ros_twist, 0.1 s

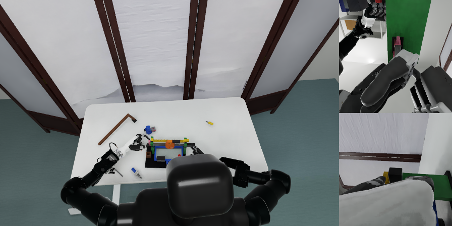R 405 -101 110, 89 44 15, 14 6 -99, 38, tips -18 136 187, -13 185 188, -25 143 149, -46 148 144, -68 151 138. L 421 147 143, -7 -98 19, 100 -7 -2, 31, tips 44 116 189, 44 186 194, 49 130 148, 69 134 140, 89 138 129. Camera -104 41 1182, 57 -2 -82, -4 -100 -1

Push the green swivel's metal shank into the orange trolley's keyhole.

right_twist: {linear: {x: -0.117, y: -0.056, z: -0.021}, angular: {x: 0.00, y: 0.00, z: 0.00}}
right_gripper: {position: 0.045}
right_thumb: {thumb_x: 0.000, thumb_y: 0.000, thumb_z: 0.000}
right_index: {index_x: 0.000, index_y: 0.000, index_z: 0.000}
right_middle: {middle_x: 0.000, middle_y: 0.000, middle_z: 0.000}
right_ring: {ring_x: 0.000, ring_y: 0.000, ring_z: 0.000}
right_little: {little_x: 0.000, little_y: 0.000, little_z: 0.000}
left_twist: {linear: {x: -0.001, y: 0.175, z: -0.025}, angular: {x: 0.02, y: 0.01, z: 0.02}}
left_gripper: {position: 0.037}
left_thumb: {thumb_x: 0.000, thumb_y: 0.000, thumb_z: 0.000}
left_index: {index_x: 0.000, index_y: 0.000, index_z: 0.000}
left_middle: {middle_x: 0.000, middle_y: 0.000, middle_z: 0.000}
left_ring: {ring_x: 0.000, ring_y: 0.000, ring_z: 0.000}
left_little: {little_x: 0.000, little_y: 0.000, little_z: 0.000}
